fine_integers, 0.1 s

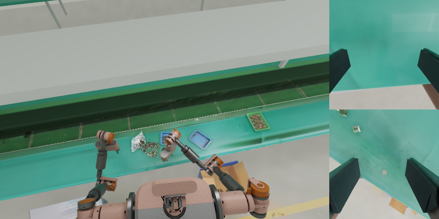R 391 -12 31, 0 2 -100, 71 -70 -2, 51. L 446 409 87, -2 0 -100, -1 -100 0, 78. Camera -81 31 1386, 56 -3 -83, -9 -100 -2
39072,-1200,3145,-28781,-12048,-111,5106,44620,40927,8684,-31392,163,357,7800

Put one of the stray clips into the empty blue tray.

39030,-1579,2947,-28988,-12004,15,4968,44625,40923,8702,-31390,167,358,7800
